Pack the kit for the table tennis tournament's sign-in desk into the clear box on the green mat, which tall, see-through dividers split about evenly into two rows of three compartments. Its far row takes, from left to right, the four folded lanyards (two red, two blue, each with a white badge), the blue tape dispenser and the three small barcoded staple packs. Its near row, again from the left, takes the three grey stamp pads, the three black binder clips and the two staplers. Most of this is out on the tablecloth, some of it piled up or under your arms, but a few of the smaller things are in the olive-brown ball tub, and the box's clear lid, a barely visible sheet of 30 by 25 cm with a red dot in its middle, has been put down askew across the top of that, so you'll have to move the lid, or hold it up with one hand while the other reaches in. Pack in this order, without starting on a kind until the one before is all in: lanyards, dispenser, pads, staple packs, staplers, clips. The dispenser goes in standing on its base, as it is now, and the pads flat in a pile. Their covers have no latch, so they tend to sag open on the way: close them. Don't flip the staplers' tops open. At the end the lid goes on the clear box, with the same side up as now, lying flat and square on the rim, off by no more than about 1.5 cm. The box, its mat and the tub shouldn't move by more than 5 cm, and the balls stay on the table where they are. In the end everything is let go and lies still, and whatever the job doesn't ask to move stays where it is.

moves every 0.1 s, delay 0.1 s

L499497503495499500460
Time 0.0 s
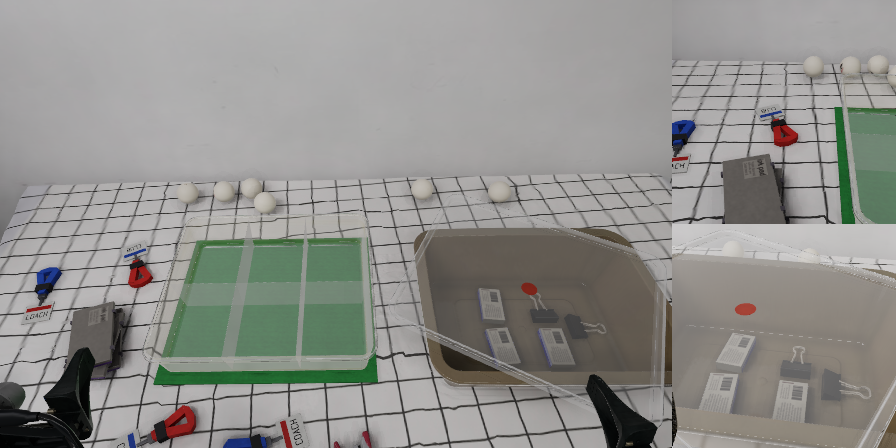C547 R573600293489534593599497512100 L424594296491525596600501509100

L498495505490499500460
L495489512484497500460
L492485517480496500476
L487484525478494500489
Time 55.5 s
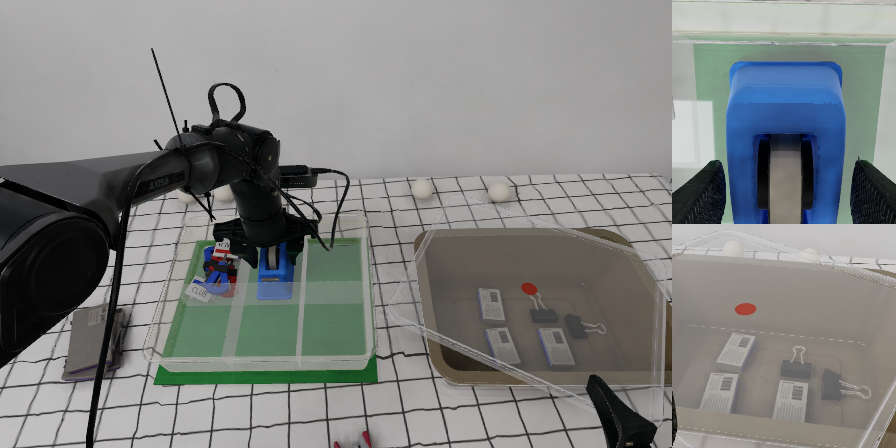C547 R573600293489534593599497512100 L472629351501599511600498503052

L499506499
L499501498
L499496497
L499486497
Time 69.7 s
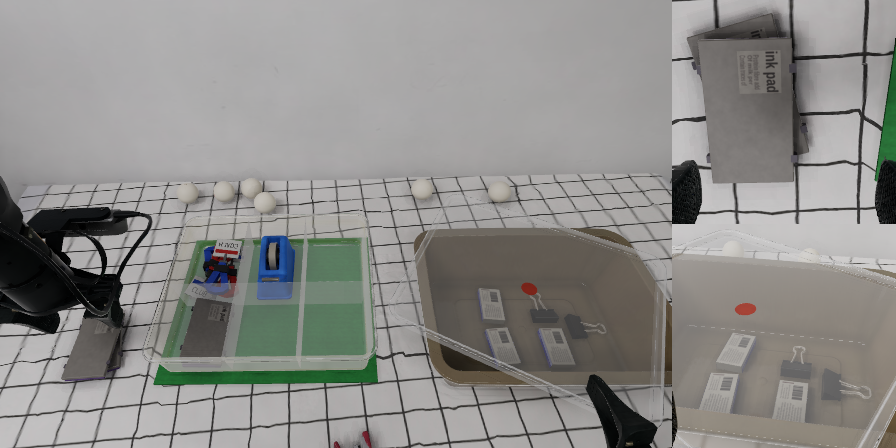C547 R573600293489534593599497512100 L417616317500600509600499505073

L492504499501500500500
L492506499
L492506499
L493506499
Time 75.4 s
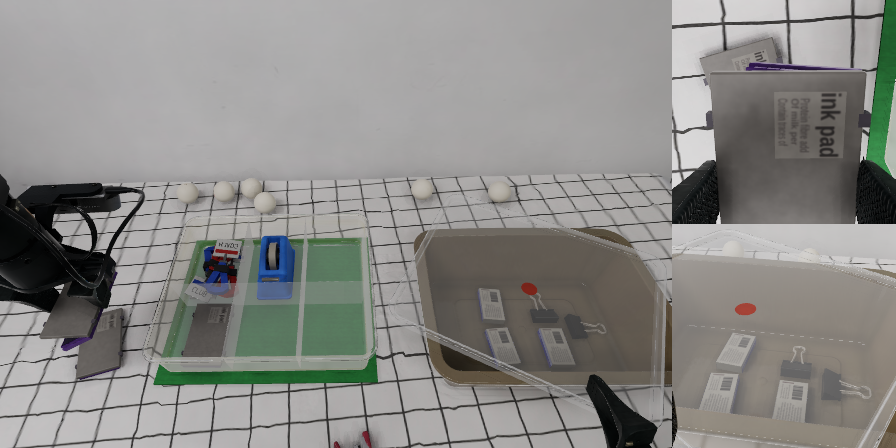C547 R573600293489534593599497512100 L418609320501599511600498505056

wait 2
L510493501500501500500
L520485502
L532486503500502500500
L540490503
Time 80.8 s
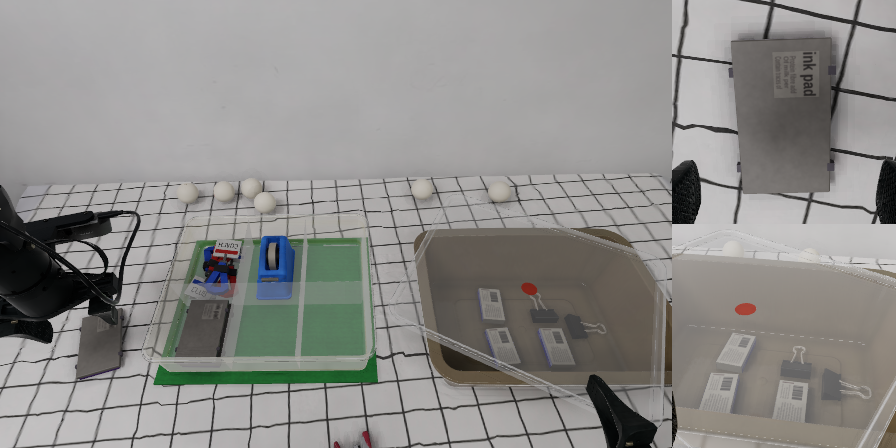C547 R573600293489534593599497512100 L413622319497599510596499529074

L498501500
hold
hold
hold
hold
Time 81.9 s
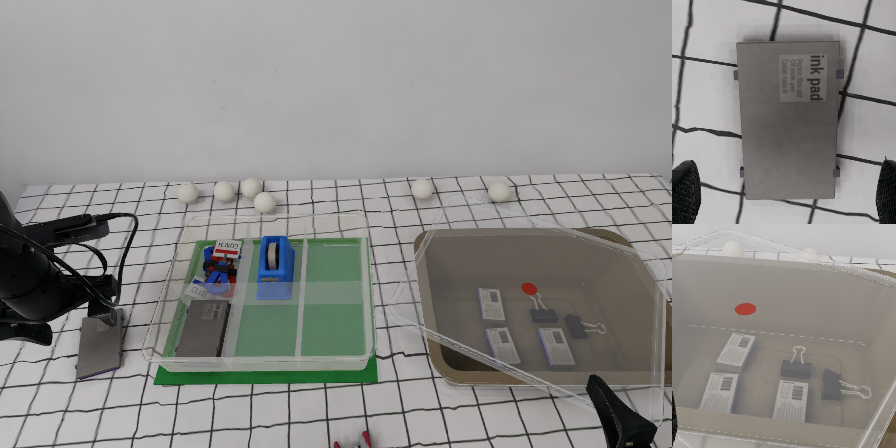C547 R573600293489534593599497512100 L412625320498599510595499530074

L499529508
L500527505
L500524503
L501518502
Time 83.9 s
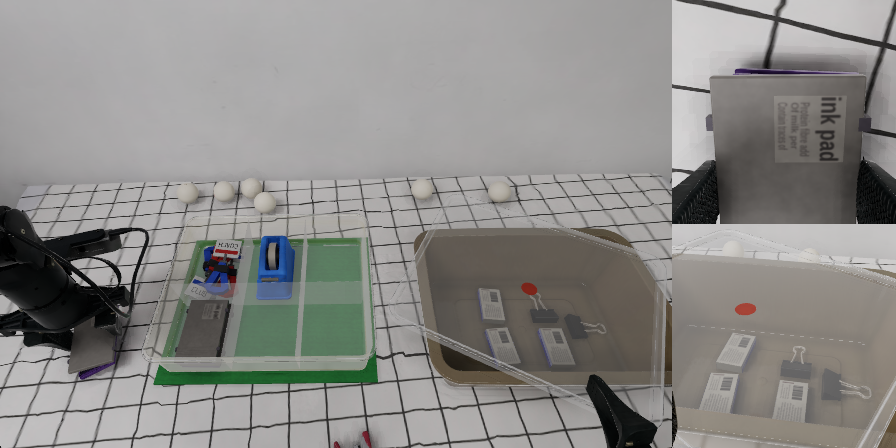C547 R573600293489534593599497512100 L412628322499599510596498529056

L515440501501509501500
L521443500500510501500
L516461499500507501500
L507477498500504502500
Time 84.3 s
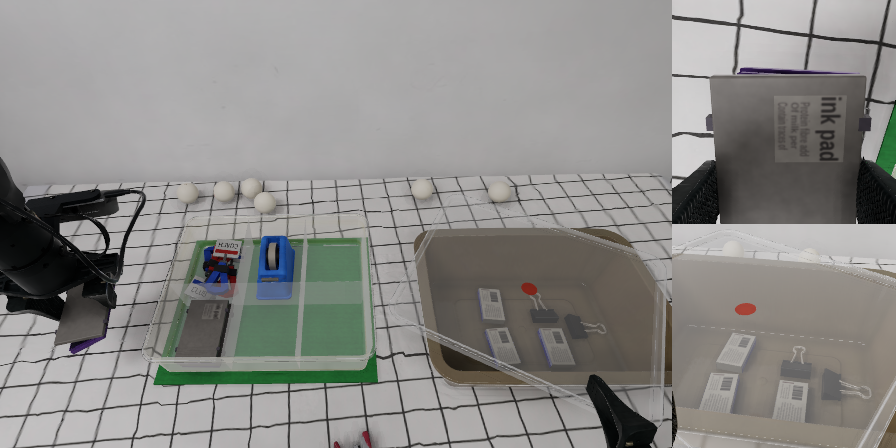C547 R573600293489534593599497512100 L419612322501600510598497520056

L500488499
L498490501
L498490501
L498490501
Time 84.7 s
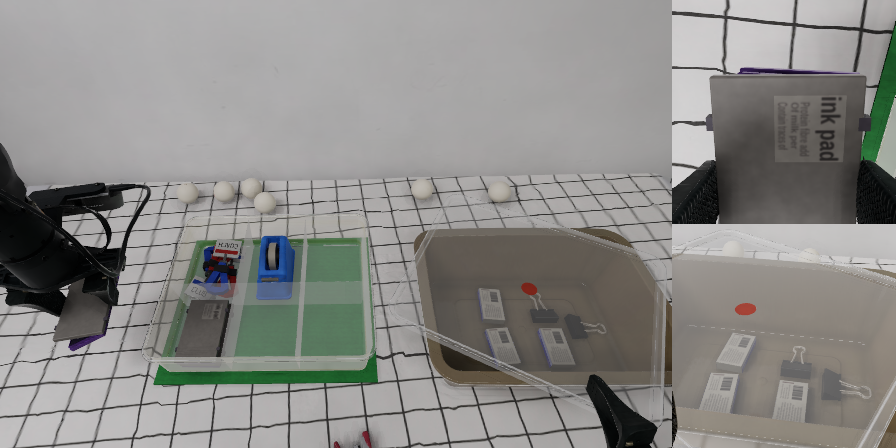C547 R573600293489534593599497512100 L419611322500600510598498518056

L498492501
L499496500
hold
hold
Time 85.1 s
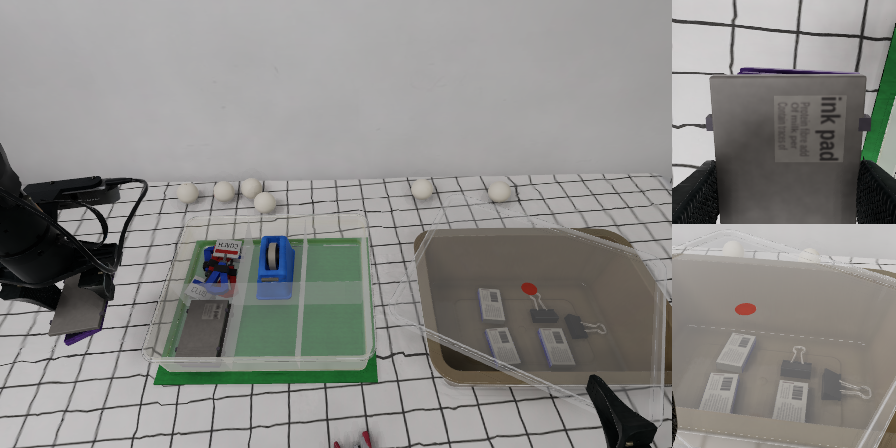C547 R573600293489534593599497512100 L418610322499599511598499518056

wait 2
L509492500500502500500
L519485501500504500500
L532485502500505499500
L539490502500506499500
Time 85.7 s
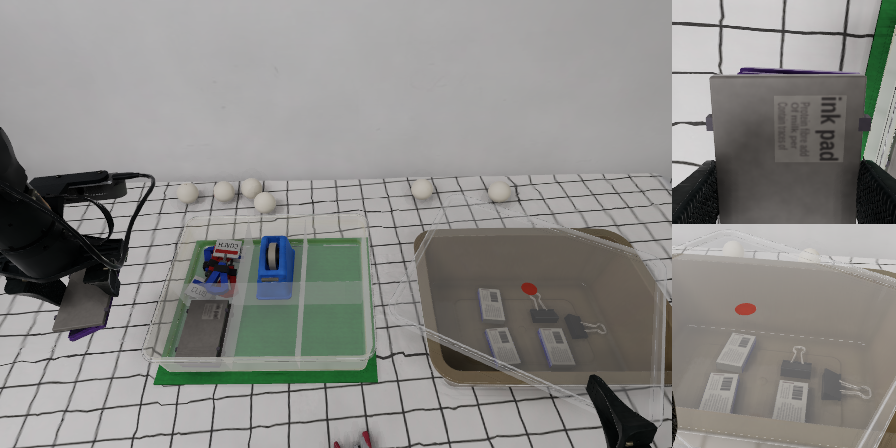C547 R573600293489534593599497512100 L424606323499599511599499514056

L537496501500505499500
L537499501500505500500
L539501502500505500500
L538501502500505500500
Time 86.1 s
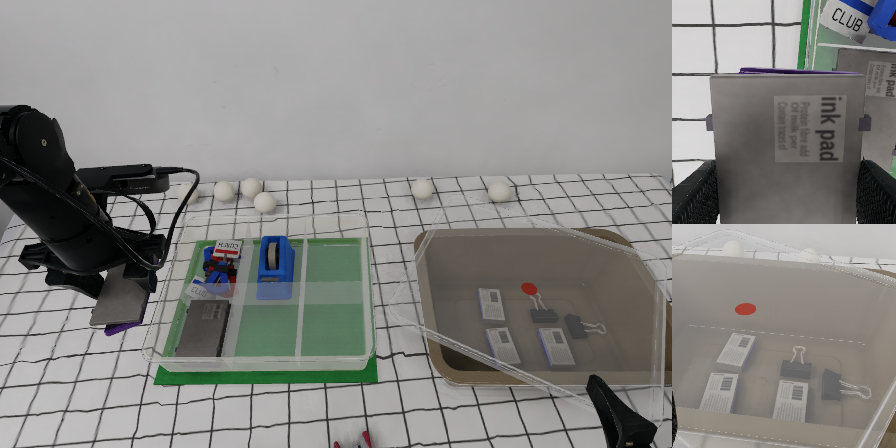C547 R573600293489534593599497512100 L437605323501599511600499507056

L535513502500505500500
L532524502499505500500
L525526503499504500500
L514535503
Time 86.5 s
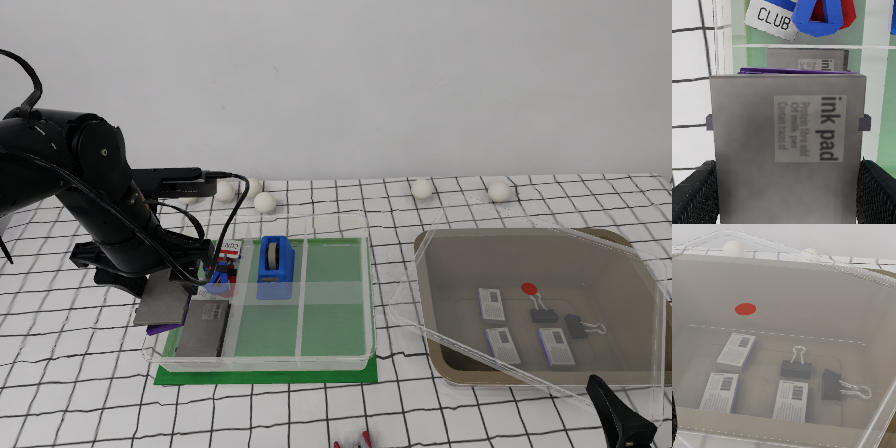C547 R573600293489534593599497512100 L448608323501599511600498501056

L505542502
L501543501
L500542501
L500541502
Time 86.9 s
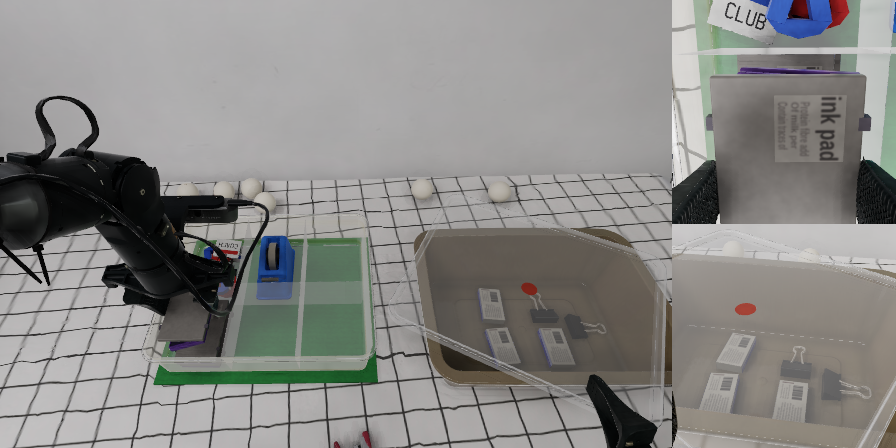C547 R573600293489534593599497512100 L449620323501599510600499500056

L500536501
L500530500
L500520500500500500514
L500513499
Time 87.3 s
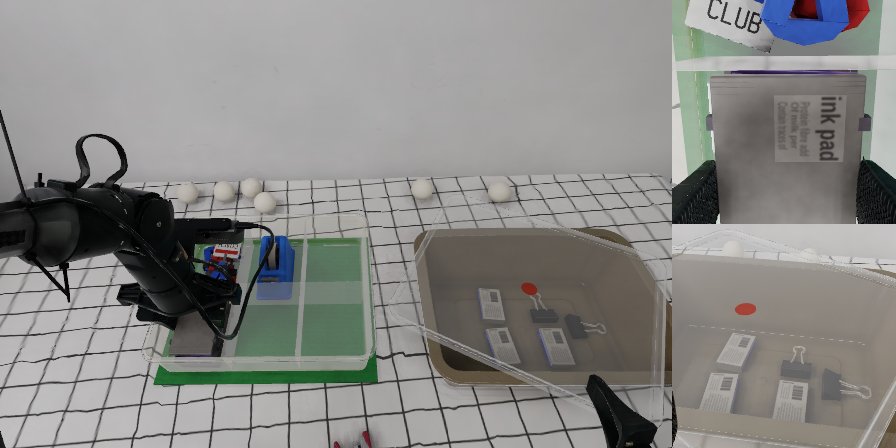C547 R573600293489534593599497512100 L449628324501599511600499500060

L500508498499500500496
L500508498499500500492
L500508498
L500508497
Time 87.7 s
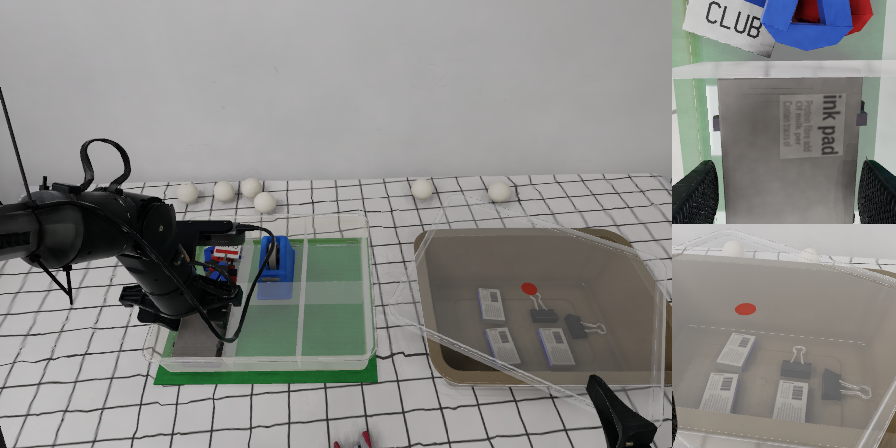C547 R573600293489534593599497512100 L449629324501599512600499500059

L500507497
L499506497
L499501496
L499496496
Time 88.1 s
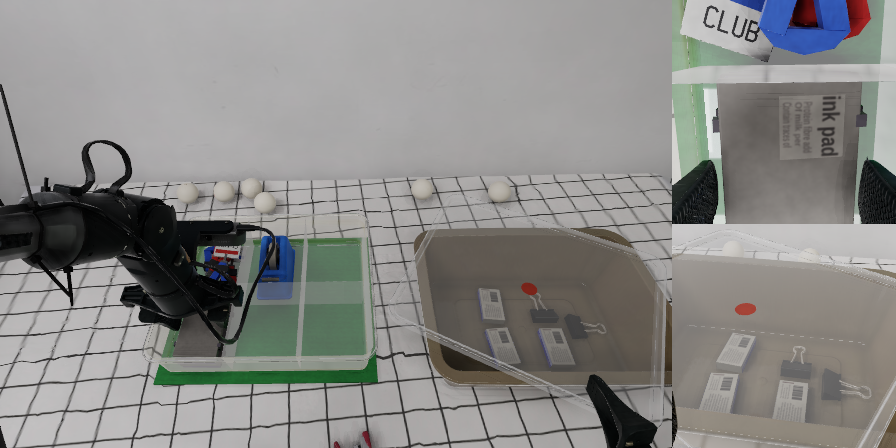C547 R573600293489534593599497512100 L449629324501599513600499500059

L499486496
L499476496
L499465497
L500455501
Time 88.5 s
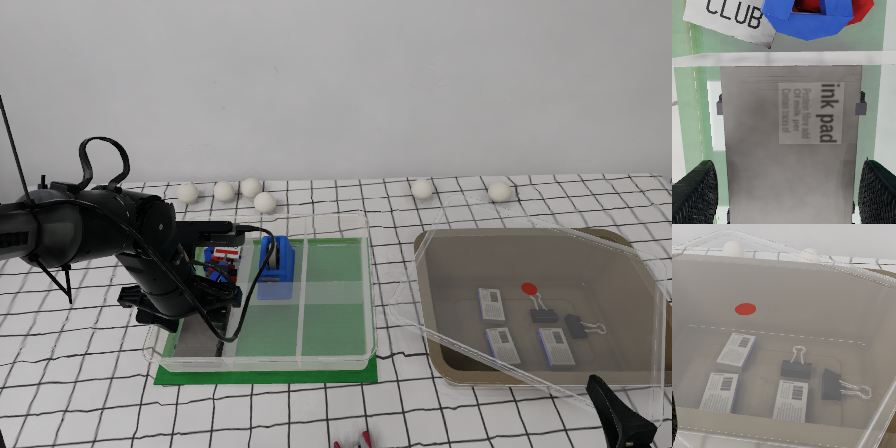C547 R573600293489534593599497512100 L449626323501600509600499500059

L500464504
L500476503
L499486502
L499488504
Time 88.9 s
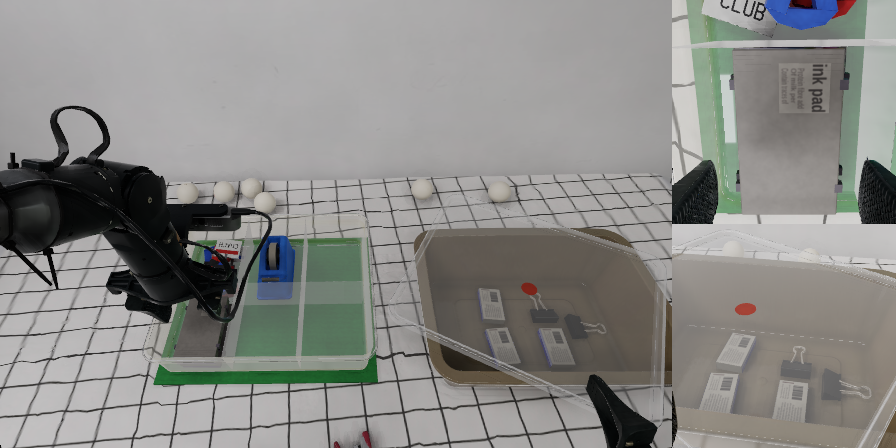C547 R573600293489534593599497512100 L449620322501600508600499500059

L499488504
L500488504
L500490504
L500494502
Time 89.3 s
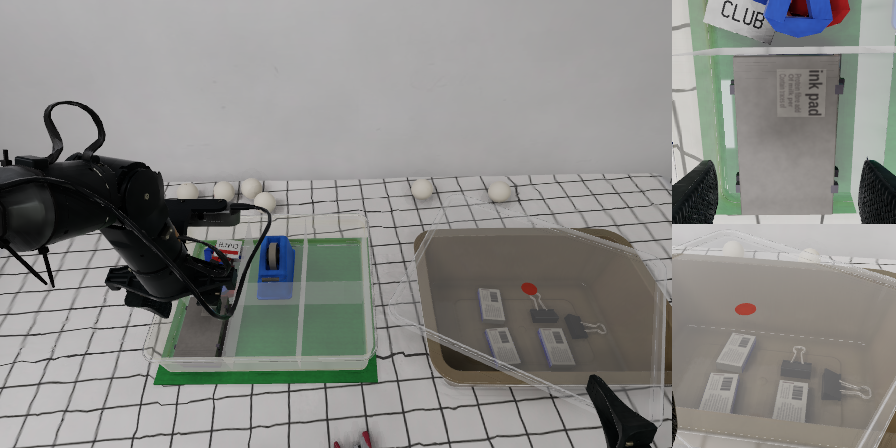C547 R573600293489534593599497512100 L450618323501599511600499500059

L500497501
hold
hold
hold
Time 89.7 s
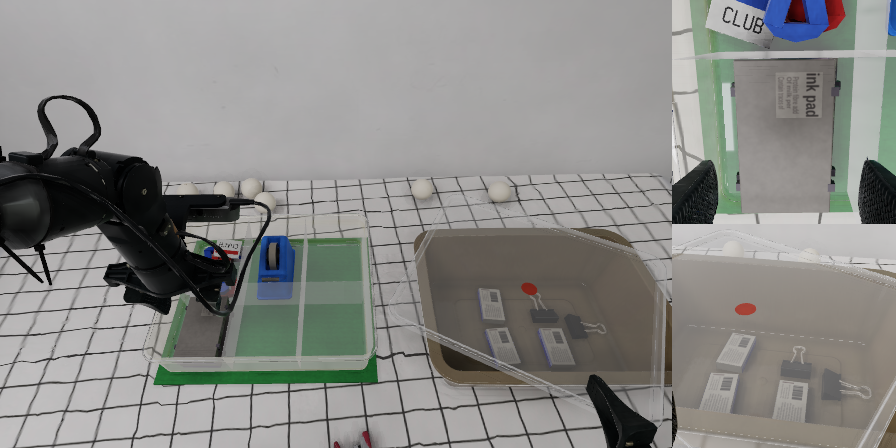C547 R573600293489534593599497512100 L450617324501599511600499500059

hold
R501499501497500500460 L504491501501502500494
R501498501495501500460 L508482502502505499494
R502496502493501500465 L519481502505512498488
R502495502492501499484 L529484502507518497491
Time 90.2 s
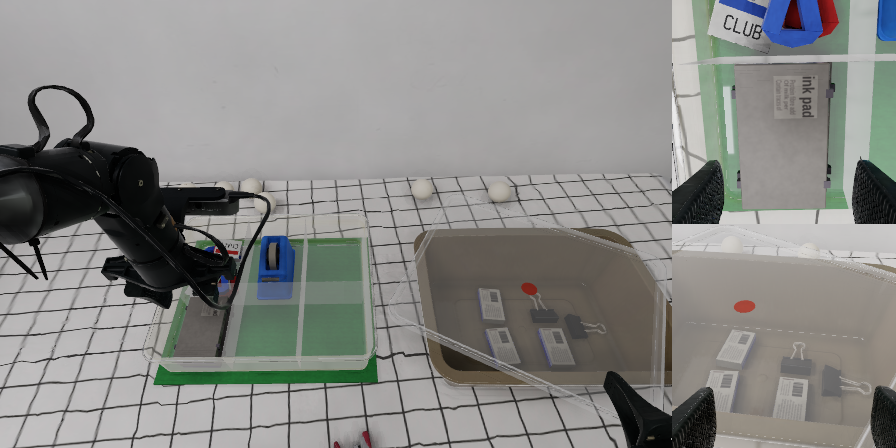C547 R573600294490537592599498512055 L451613324502599513600498496049

R504496503490502499495 L536490501508522496495
R507497504488504499500 L540493503510522495500
R508497505487505499500 L541495502511523495500
R510497505487505499500 L541497500511523495500
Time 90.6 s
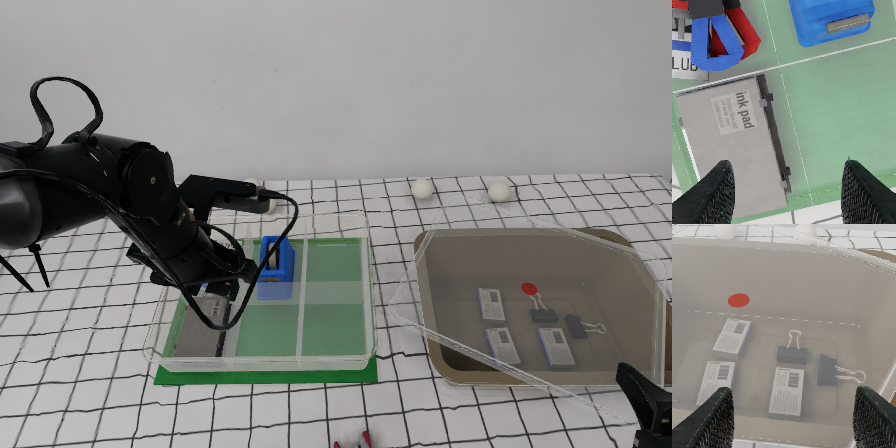C547 R574598295493548587600499509050 L462609325510597521596496471044

R511498505488506499500 L541498497511523496500
R512498505488506499500 L541498497511522496500
R513499506487507500500 L541498495511522496500
R514499506487507500500 L540498495511522496500
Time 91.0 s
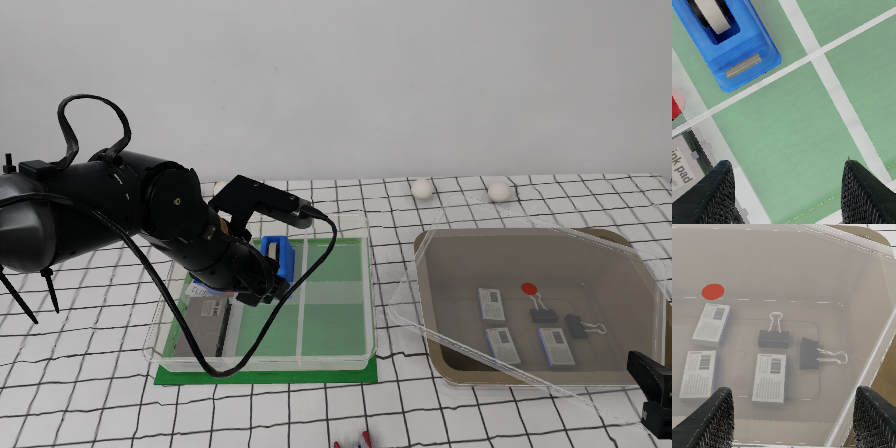C547 R578597297499559581600499502050 L474608324520594528585498447044

R514499507488507500500 L540498493512522496500
R514500507488506500500 L540497492512522496500
R514501507488506501500 L539497491513521496500
R514501506488507501500 L539496490513521497500
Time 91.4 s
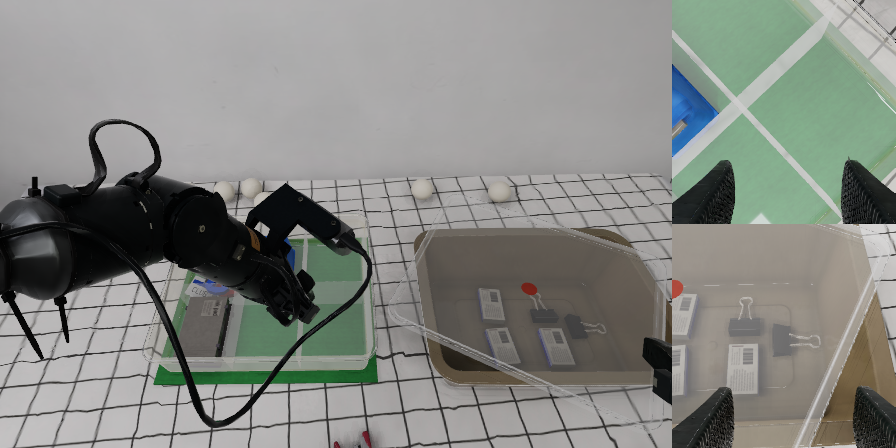C547 R583597299505569572600499494050 L487607322531589533569503427044

R514500505489507502500 L538496489514520497500
R516499505490508502500 L538496488515520497500
R518500504489508502500 L537495487515520497500
R518501504489508502500 L537495486515519497500
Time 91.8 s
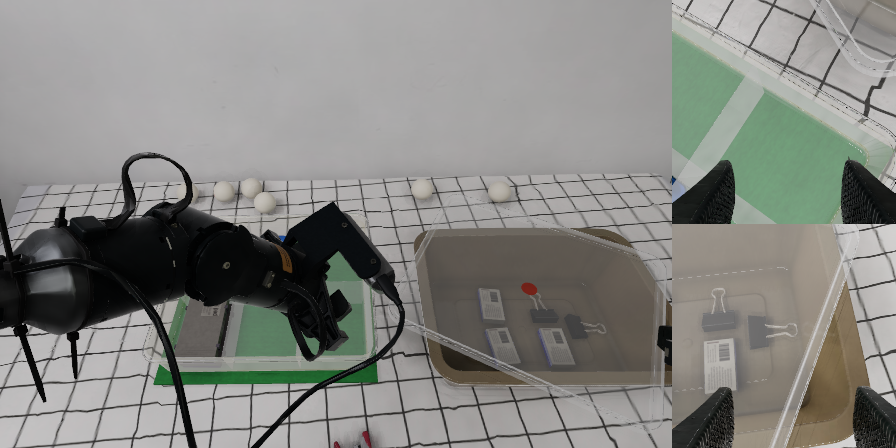C547 R588596301510577564599500485050 L499606319542583538549514414044

R517502503489508502500 L535494485516519497500
R517503503489508502500 L534494485516518497500
R519503502489508503500 L533495484517518497500
R520504501489509503500 L533494483517517497500
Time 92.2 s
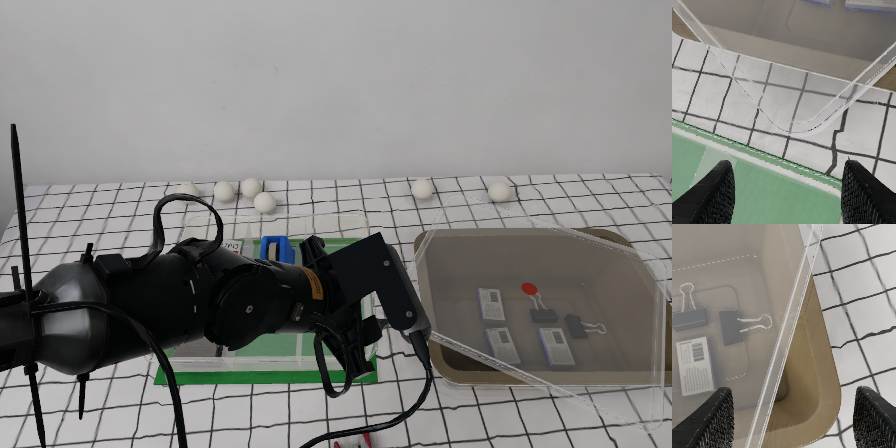C547 R593597303513583554597501476050 L510604314553574541530529409044

R520504501489508503500 L531495482517517498500
R519504500489508503500 L530496482518516498500
R520504499489509504500 L528497481518516499500
R521505498489509504500 L528499480518515499500
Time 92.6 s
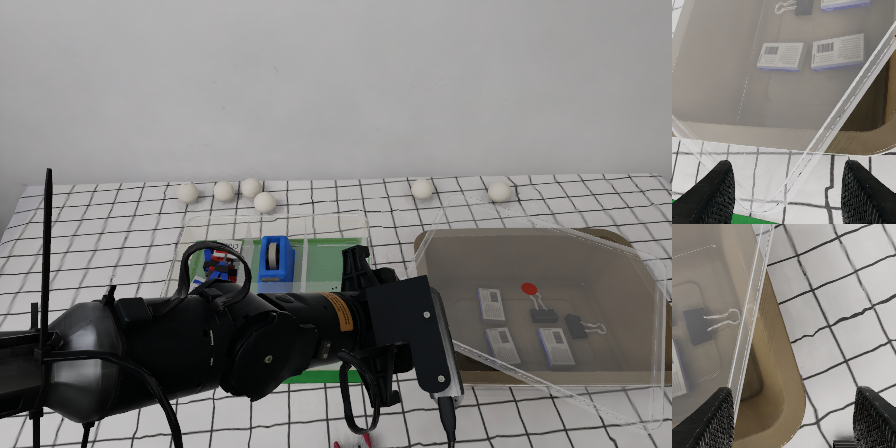C547 R599597304514589543594501467050 L520600308563564543514546412044

R522506497489509504500 L527499479520516500500
R521506497489509504500 L526499479520515500500
R521507496489509504500 L525499479521514500500
R521505495490509504500 L524499479520512499500
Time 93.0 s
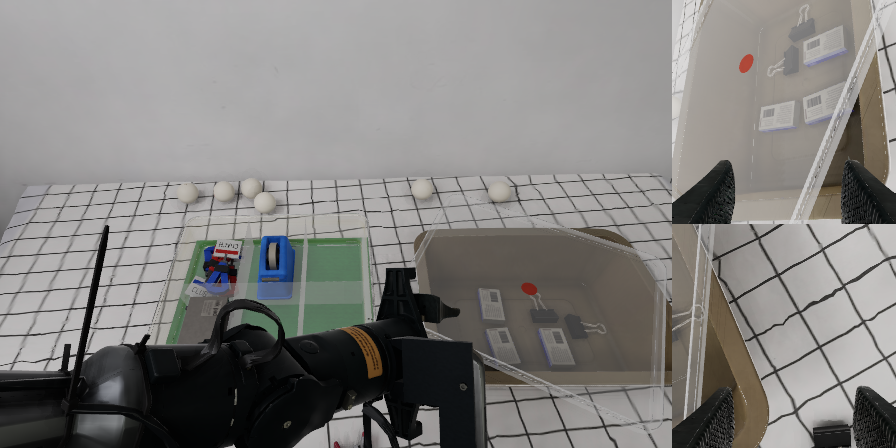C547 R606600303513594531590502457050 L529598301572554544497565424044

R522506494490509505500 L523499479521511499500
R522507493490509505500 L522500479521511500500
R521507492490509506500 L521500479522510500500
R520507492490509506500 L521501479522509500500
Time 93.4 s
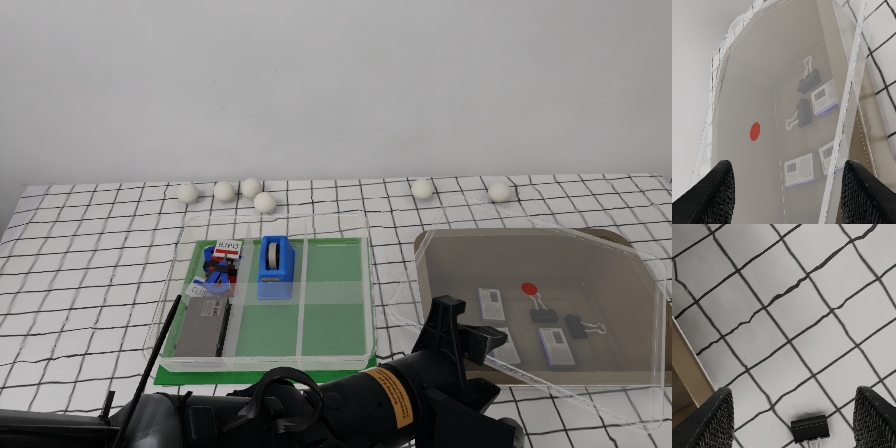C547 R613602302511597521585502448050 L537596294579542544488581443044

R519507491490509506500 L521503479522509500500
R519508491490508506500 L522504479523508499500
R518508490490508506500 L524508479523508499500
R518508489491508506500 L527510480523507499500
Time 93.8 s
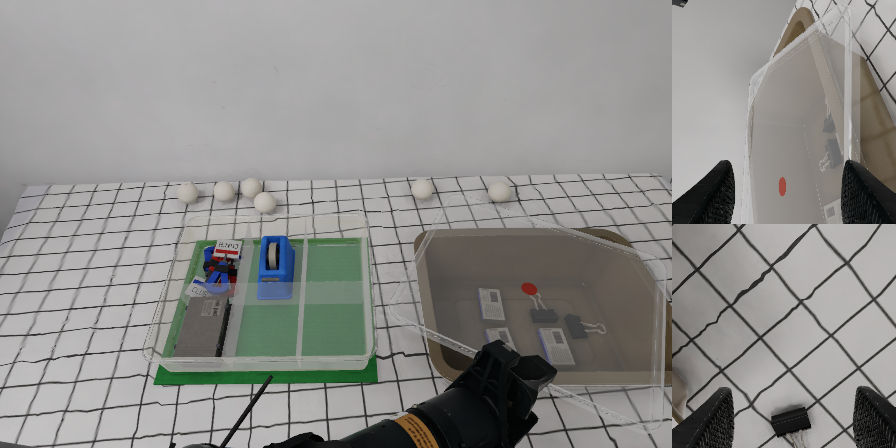C547 R620604301506599511580502440050 L545597287584531544483593467044

R513507490492506505500 L528515486519506498500
R509506492494505504500 L527516491515504498500
R505505494495503503500 L524517495511503498500
R504504494496502502500 L520515495509503498500
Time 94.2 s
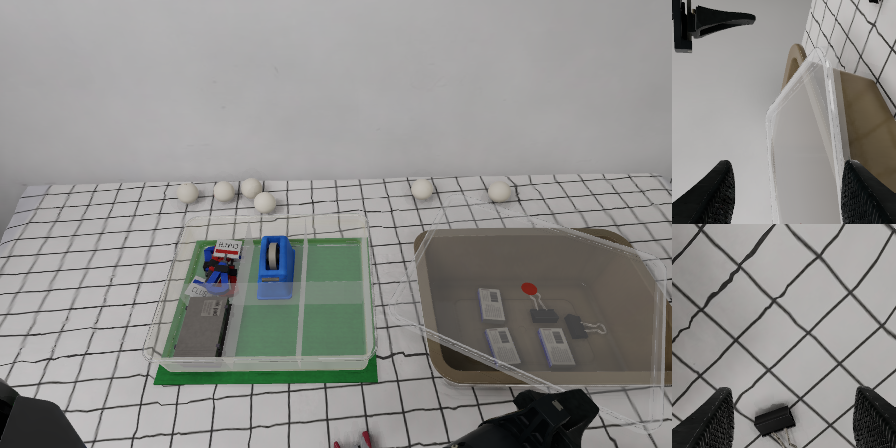C547 R624606299503600505576501435050 L554602284587523544482597485044

R502503495497502502500 L513509495506503498500
R503502495497502502500 L510508497504502498500
R503502495497501502500 L509508498502501498500
R502502495497501502500 L508509499
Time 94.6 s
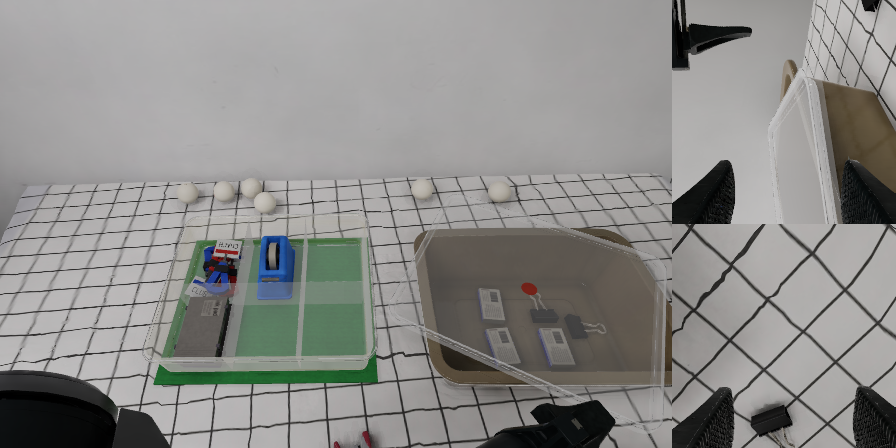C547 R624606299502600504575501434050 L557606283588520543482598490044

R502503496497501502500 L507509500
R501503496497501502500 L506508500
R502502496497501502500 L506508500501501499500
R502502495497501502500 L506508501
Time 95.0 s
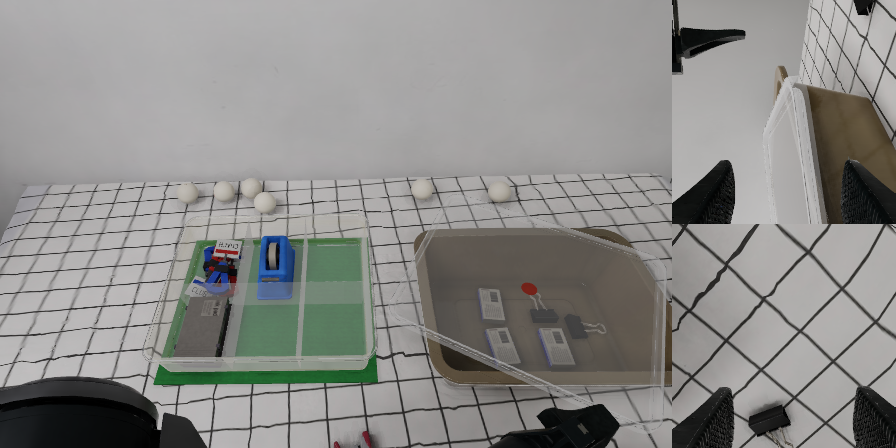C547 R625607299501600503575501434050 L559608283588520543482598491044

R501502495497501502500 L504506501
R501501496 L502504501
R500501496 L501502501
R500501496
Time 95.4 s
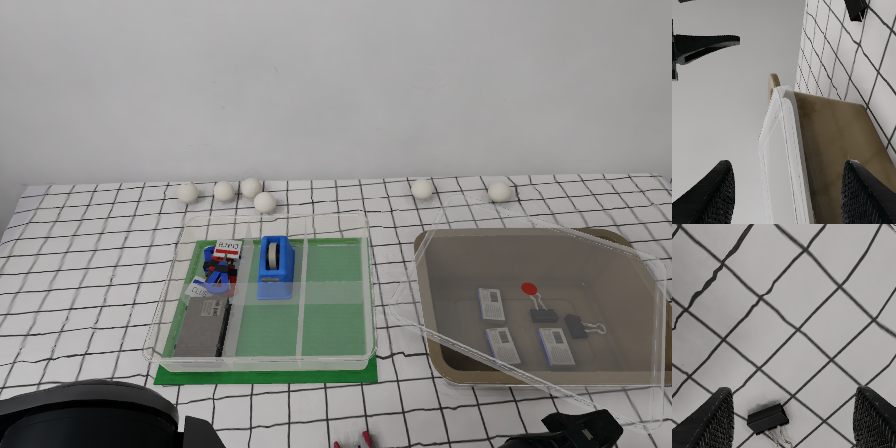C547 R625607298500600502574501433050 L560610283589520542481598492044

R500501496
R500501497
hold
hold
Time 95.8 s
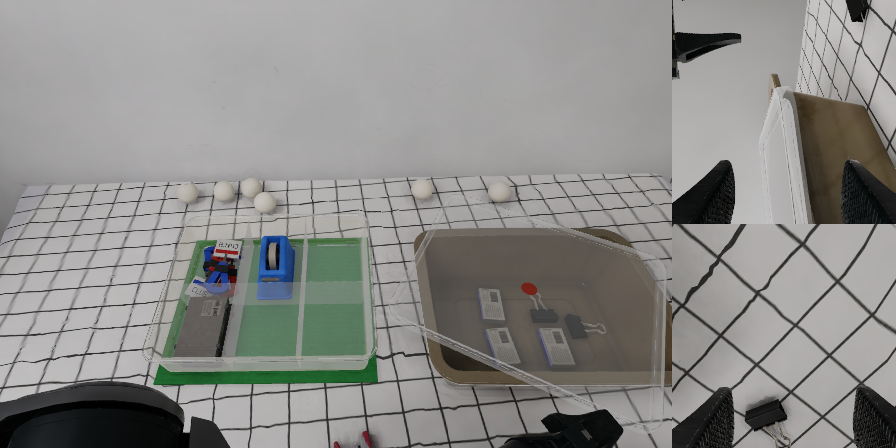C547 R625608297499600500574501433050 L560610283589519542483598492044

hold
hold
hold
L508501504
L515502508
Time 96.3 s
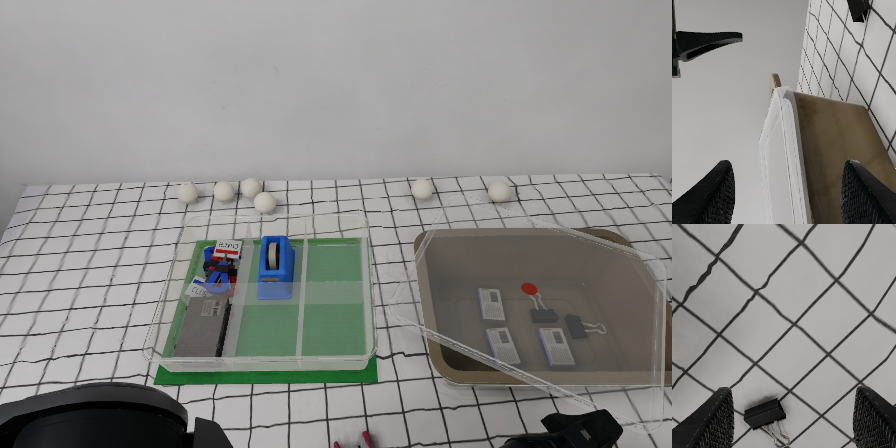C547 R625608297499600500574501433050 L561610283589518542484598492044

L524505513
L527508515
L527509514
L524509513
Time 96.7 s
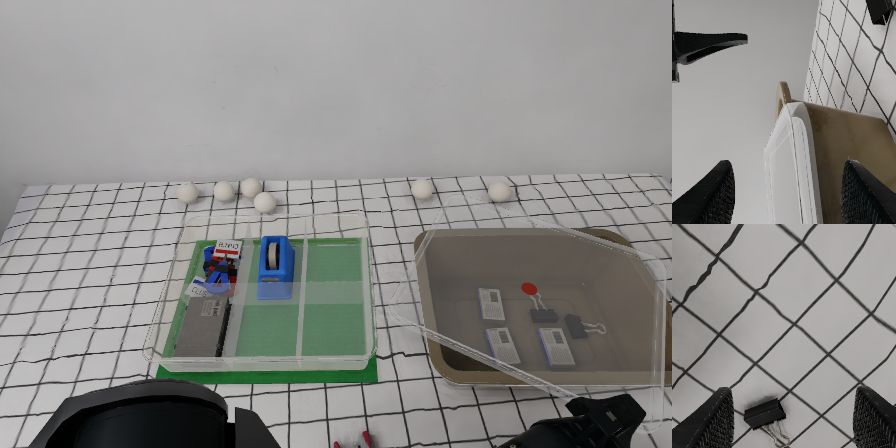C547 R625608297499600500574501433050 L570611288589517542485599491044

L518508509
L514507507
L508505504500500502460
L504504501500500502460
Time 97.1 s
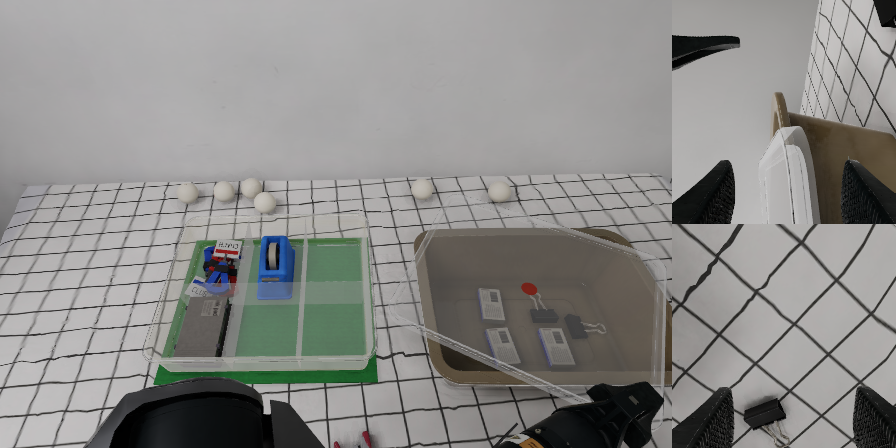C547 R625608297499600500574501433050 L575612291589518542485598491029

L500503500500500502472
L500502500501500502492
L497511500498500504494
L497511500498500504495
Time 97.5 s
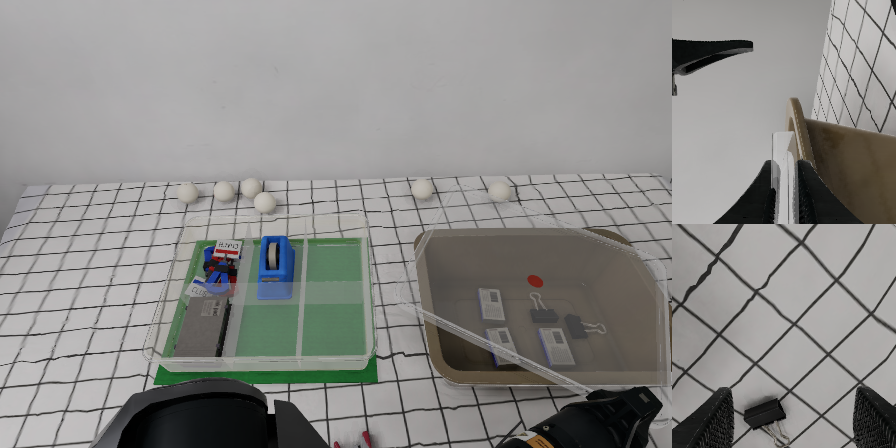C547 R625608297499600500574501433050 L576610291590515542487599494006

L497510500498500504495
L497507499499500502495
L497503500500500500495
L497495500501500496495
L497490499503500493495
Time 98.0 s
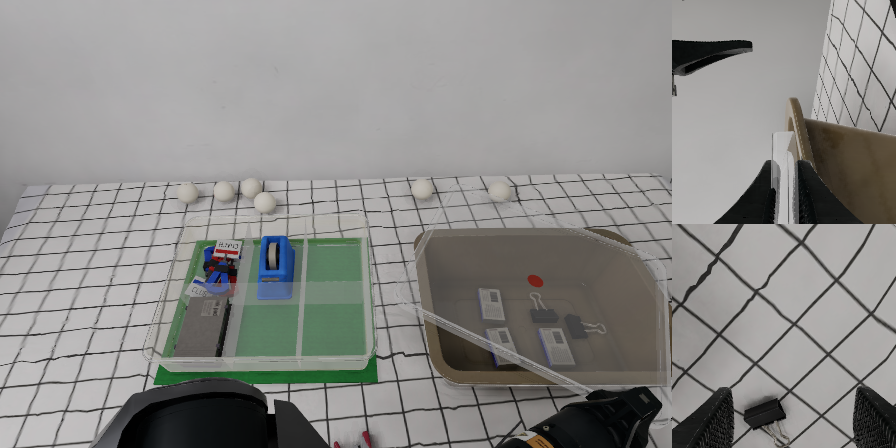C547 R625608297499600500574501433050 L576610291590515542487599494006

L497480499504500489495
L498470500506500487495
L499463500505500490495
L500455500506500492495
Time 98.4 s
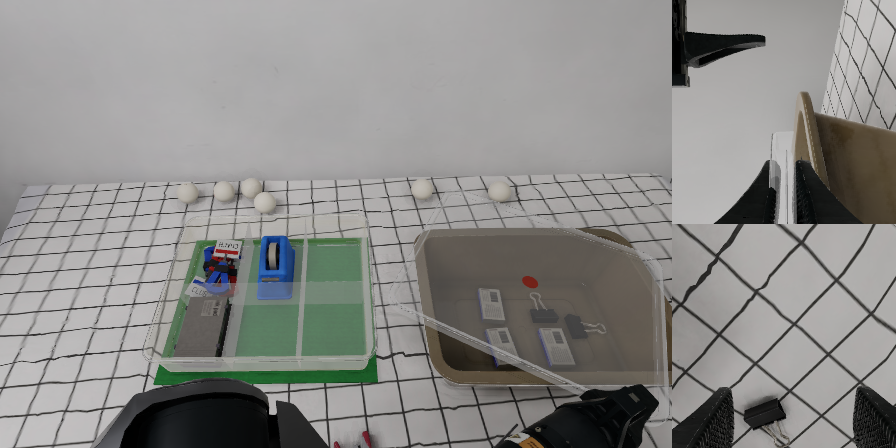C547 R625608297499600500574501433050 L575609291590510543492599493006

L501457499506500493495
L501463500506500493495
L501472500506500494495
L501476500506500494495
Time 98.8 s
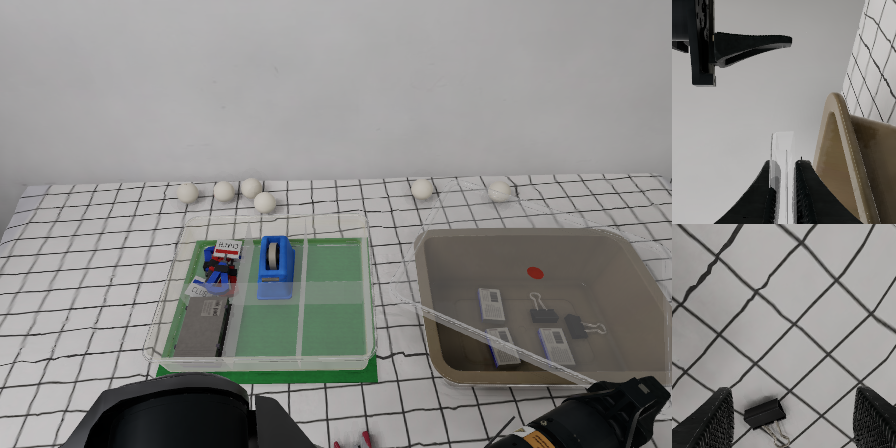C547 R625608297499600500574501433050 L575604291590508542494600494006

L501477501505500494495
L501476501505500494495
L501478501505500494495
L501482500504500496495
L501489499503500497495
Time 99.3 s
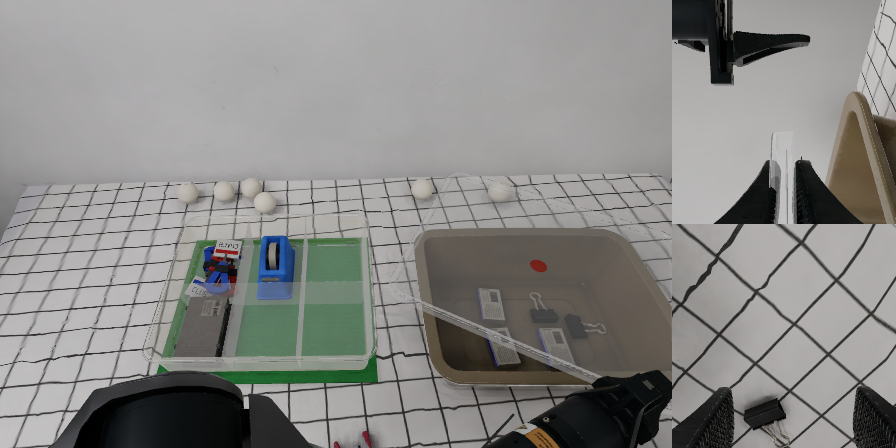C547 R625608297499600500574501433050 L575599291590504543498600497006

L501495499
L501498500
hold
hold
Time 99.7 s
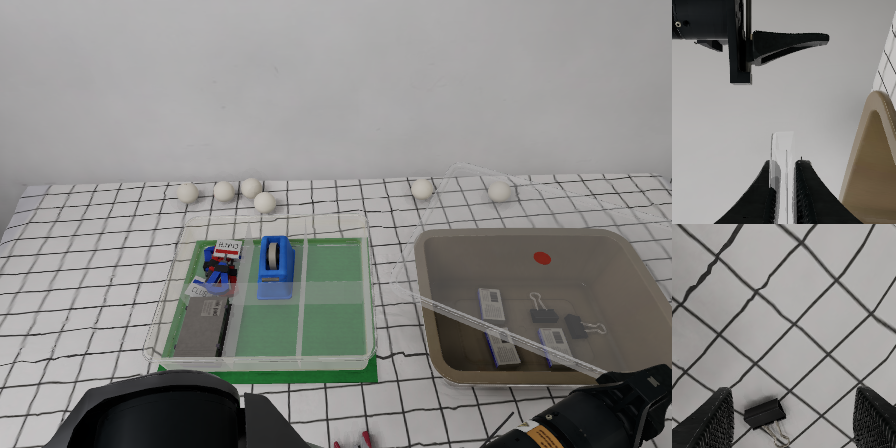C547 R625608297499600500574501433050 L575597291590501543499600498006

hold
L500502500
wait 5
L495494508499499500495
L490486515499498500495
L483479524499496500495
L478476529499495500495
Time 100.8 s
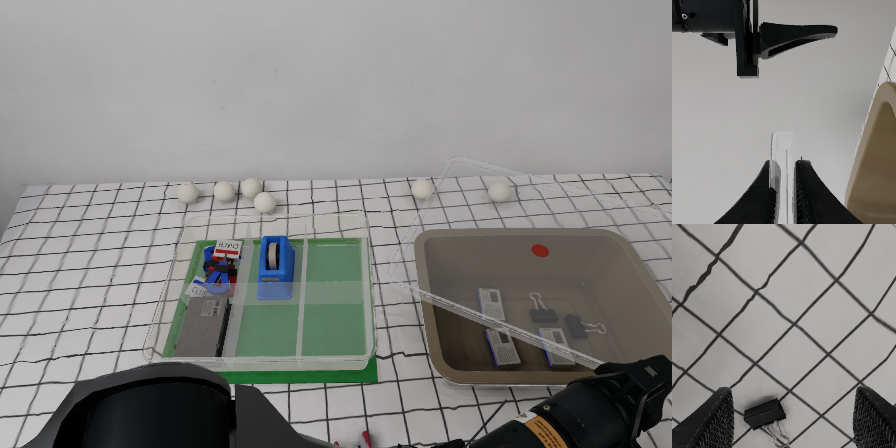C547 R625608297499600500574501433050 L573594295589501545500600499006

L477480527499495500495
L475483527498496501495
L473484526498496501495
L474485525498496501495
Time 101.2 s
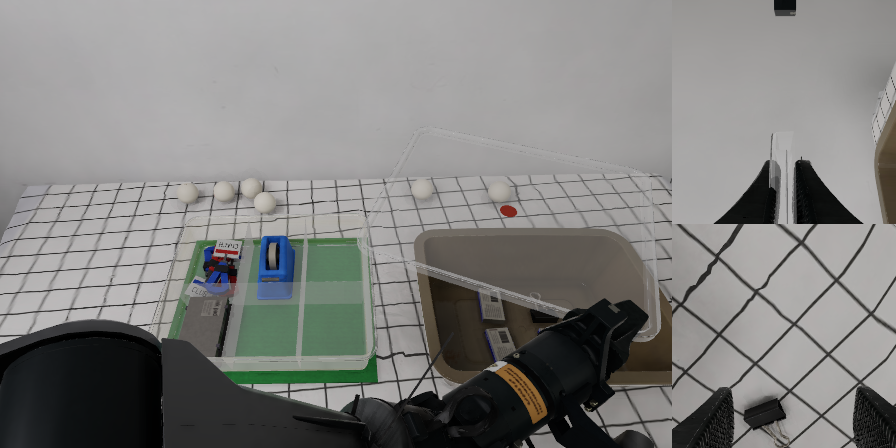C547 R625608297499600500574501433050 L566586305587500550501600498006

L472485525499495500495
L470485525499495500495
L470486523498495500495
L469486522498495501495
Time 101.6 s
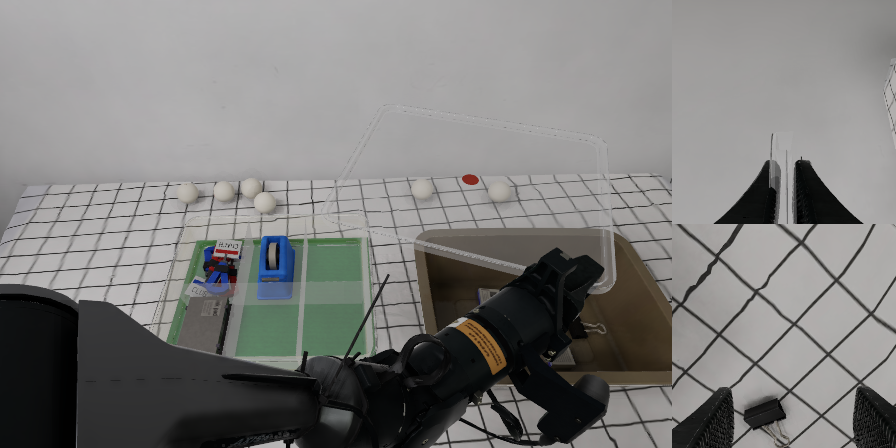C547 R625608297499600500574501433050 L557580314583499555502600498006

L467486522498495501495
L468488520498495501495
L466488520499495500495
L465489519499494500495
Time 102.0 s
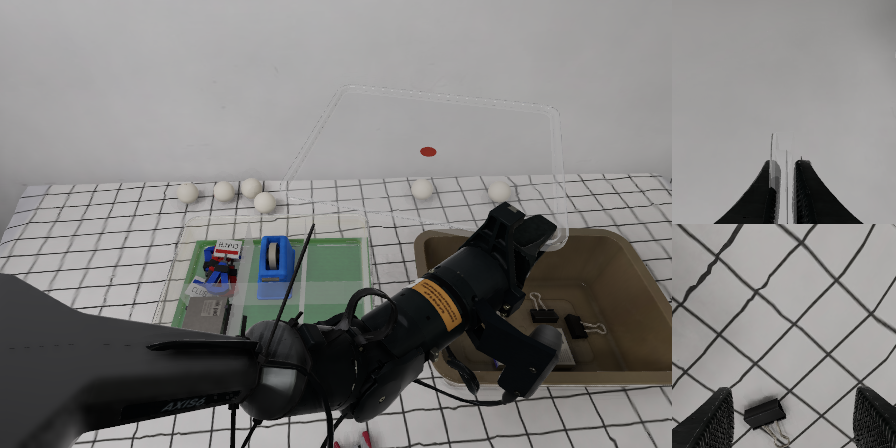C547 R625608297499600500574501433050 L546575322580499560502600498006

L466490518499495500495
L464490517498494501495
L462490516498494501495
L463491514498494501495
